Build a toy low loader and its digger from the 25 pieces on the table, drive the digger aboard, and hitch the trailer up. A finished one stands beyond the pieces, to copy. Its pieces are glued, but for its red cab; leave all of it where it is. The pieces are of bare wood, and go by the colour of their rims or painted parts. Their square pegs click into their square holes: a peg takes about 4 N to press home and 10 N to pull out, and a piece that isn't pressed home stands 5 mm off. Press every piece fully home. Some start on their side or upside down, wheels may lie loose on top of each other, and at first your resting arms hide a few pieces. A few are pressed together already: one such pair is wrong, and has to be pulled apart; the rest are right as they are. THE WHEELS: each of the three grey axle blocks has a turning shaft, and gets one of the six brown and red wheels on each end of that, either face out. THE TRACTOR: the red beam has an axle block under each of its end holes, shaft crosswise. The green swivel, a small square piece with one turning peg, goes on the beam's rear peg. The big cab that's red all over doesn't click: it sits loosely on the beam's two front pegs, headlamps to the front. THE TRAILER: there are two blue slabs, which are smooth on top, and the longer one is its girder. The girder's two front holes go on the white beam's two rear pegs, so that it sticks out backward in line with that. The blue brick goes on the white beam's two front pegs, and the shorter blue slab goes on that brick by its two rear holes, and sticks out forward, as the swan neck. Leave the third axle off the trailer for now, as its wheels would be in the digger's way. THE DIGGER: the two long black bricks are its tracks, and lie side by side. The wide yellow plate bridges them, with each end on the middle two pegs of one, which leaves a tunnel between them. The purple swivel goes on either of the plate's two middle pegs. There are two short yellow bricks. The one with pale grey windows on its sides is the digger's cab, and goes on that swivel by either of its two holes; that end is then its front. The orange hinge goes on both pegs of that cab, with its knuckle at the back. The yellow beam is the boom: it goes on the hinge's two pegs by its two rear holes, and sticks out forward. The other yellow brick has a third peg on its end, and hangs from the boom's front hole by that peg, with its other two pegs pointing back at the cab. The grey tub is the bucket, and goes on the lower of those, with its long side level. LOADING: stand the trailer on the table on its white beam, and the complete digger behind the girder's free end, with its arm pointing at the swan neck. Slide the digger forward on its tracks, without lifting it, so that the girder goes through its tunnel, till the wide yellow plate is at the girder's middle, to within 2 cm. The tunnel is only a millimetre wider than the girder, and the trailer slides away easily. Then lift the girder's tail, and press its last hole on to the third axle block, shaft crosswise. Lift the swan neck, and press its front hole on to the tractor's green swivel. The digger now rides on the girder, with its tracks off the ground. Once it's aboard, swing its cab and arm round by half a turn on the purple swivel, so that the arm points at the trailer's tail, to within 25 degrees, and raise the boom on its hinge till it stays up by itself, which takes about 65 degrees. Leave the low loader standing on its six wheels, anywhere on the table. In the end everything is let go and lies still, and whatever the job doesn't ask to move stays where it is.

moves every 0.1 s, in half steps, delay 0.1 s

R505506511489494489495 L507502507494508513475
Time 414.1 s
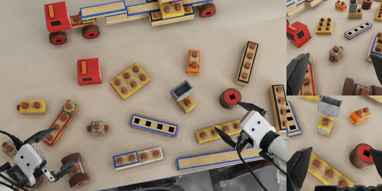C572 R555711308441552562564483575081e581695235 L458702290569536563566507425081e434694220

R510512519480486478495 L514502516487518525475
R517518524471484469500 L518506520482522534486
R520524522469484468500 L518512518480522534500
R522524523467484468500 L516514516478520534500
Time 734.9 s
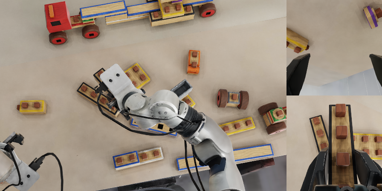C572 R481709322457577547574500567031e538684284 L418709286473592528431502427080e428655229

R463502476503488508490
R463504476503490508490
R455508469503488510490
R444516457501482510490
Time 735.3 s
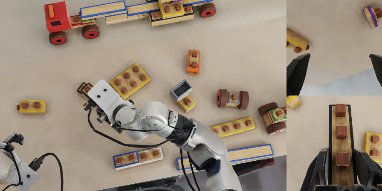C572 R474714315452576543566499575031e536687283 L418709286473592528431502427080e428655229

R461504475501490510490
R462506478501490508490
R459510471501488510490
R453514467501486510490
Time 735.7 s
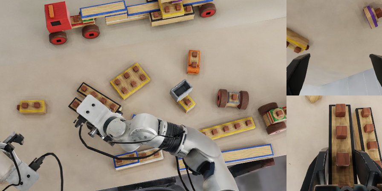C572 R467718308447576538556498583031e533689281 L418709286473592528431502427080e428655229

R461510475501490508490
R468506484499494508490
R477508493499498508490
R482500502499502510490
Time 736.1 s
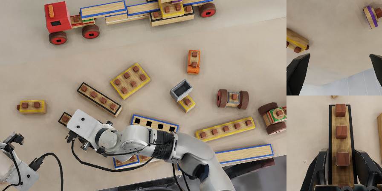C572 R462723302444575534549497587031e530691279 L418709286473592528431502427080e428655229

R487500505497504510490
R491500507497504510490
R493504509497506508490
R491500509497506508490
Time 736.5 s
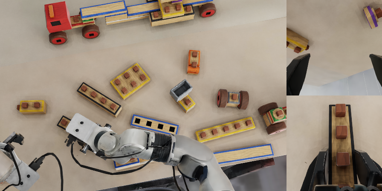C572 R461726301443575534548497588031e530692279 L418709286473592528431502427080e428655229

R493498511497506508490
R493496509497506510490
R495498509497506508490
R497500510497506508490
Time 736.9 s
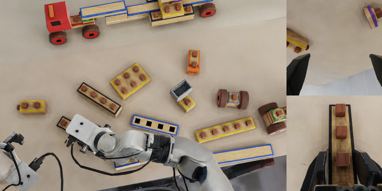C572 R460727302442574534548497588031e530692278 L418709286473592528431502427080e428655229

R499500508495506506490
R499498508495506506490
R501498508496506504490
R501498508496506504490
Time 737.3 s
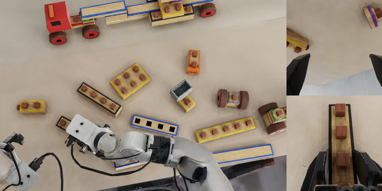C572 R460727302441573535548498588031e530693278 L418709286473592528431502427080e428655229

R501496508496506504490
R501496506496506504490
R501496506496506504490
R501496506494506503490
R501496506494506503490
R501496506494506503490
R501496506496506504490
R501496506496506504490
R501496506496506504490
R500498502498502502490
R500498498500500500490
R500498500500500500517
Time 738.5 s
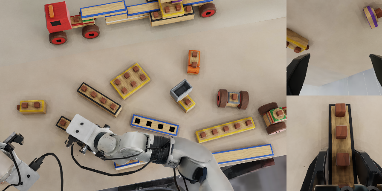C572 R460727302441573535548497588031e530693278 L418709286473592528431502427080e428655229

R500498500498500500517
R498496502498502502514
R495490506499504506500
R495488506499504506500
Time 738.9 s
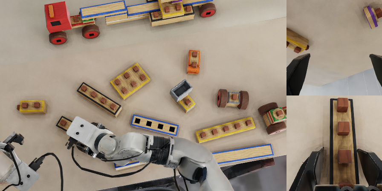C572 R460729301443575534547496588047e530693278 L418709286473592528431502427080e428655229

R493488505499502506500
R493486507499502506500
R497478506499504506500
R502470504499504506500
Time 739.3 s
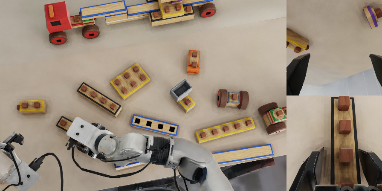C572 R461729301443575534547495588047e531693278 L418709286473592528431502427080e428655229

R510442497499504508500
R519422490497502508500
R513434493497502508500
R502458498497502508500
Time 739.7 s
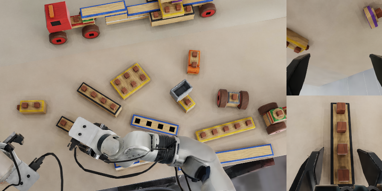C572 R464721299443575534547496588047e532692279 L418709286473592528431502427080e428655229

R497476506499504506500
R495480507499504506500
R495482507499502506500
R493482507499502508500
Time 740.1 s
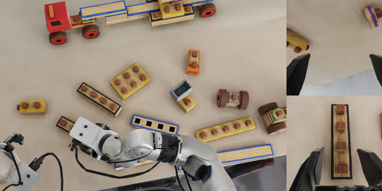C572 R464720299443575534547495588047e533692279 L418709286473592528431502427080e428655229

R493482507499502508500
R495482509499504508500
R495482509499504508500
R495482509499504508500
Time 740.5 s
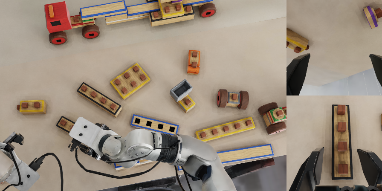C572 R464720298443575534546496588047e534692279 L418709286473592528431502427080e428655230

R493482509499504508500
R493482507499504508500
R495484509499504506500
R524478517499504506500 L513492512501492494500
R551474526499504508500 L528486521499484488500
R570468526499502508500 L539480527500478484500
R545472515499500508500 L526482519499482488500
R543470513499500510500 L526484519500482486500
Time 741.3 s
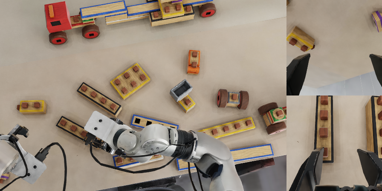C572 R475719302444575535547494588047e543692280 L423706290477594526438506421080e428654234

R552470518499502510500 L532486524500480484500
R569468528499504508500 L537484528500476482500
R544470517499502508500 L526488519502480486500
R546470519499502508500 L526488519502480486500
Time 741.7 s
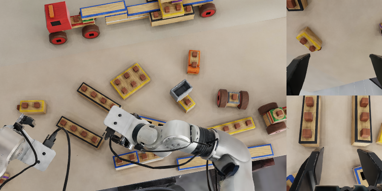C572 R486717305444575535548495588047e553690279 L429705294482596522448510415080e428653239

R556470522499502510500 L532488524502480484500
R573468530501502508500 L539488531500478482500
R546470523503502508500 L526490523502482486500
R543466527505502511500 L526490521502480486500
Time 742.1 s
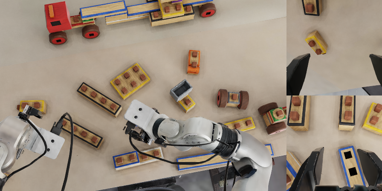C572 R497716307444576532547497588047e563686277 L435704297488597519458513410080e429652244

R553466528503502510500 L530490523502478484500
R574466539505506509500 L537490530500476482500
R545466529507502509500 L526490523501482488500
R547466529507502509500 L524492523502480486500
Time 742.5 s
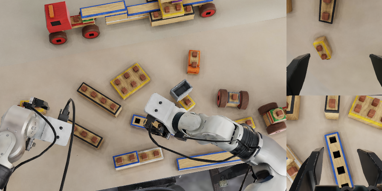C572 R508714310443576531548499588047e571682273 L440704301494598518469515406080e431651249

R557464533507502509500 L527494525502478484500
R576464539507506507500 L537494530500476482500
R551466534507504507500 L526492523502482486500
R552464534509504507500 L526492523502480486500
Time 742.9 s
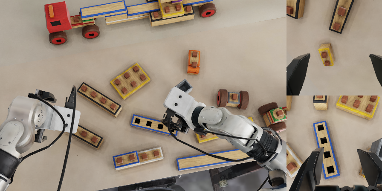C572 R519712312443576531548500588047e577677268 L446704305500599516481516403080e433651254

R562464537509502507500 L529492527502478484500
R580462541509504505500 L537494532502476482500
R556464537509504505500 L523492525504482486500
R527470527509504505500 L533490530502476484500
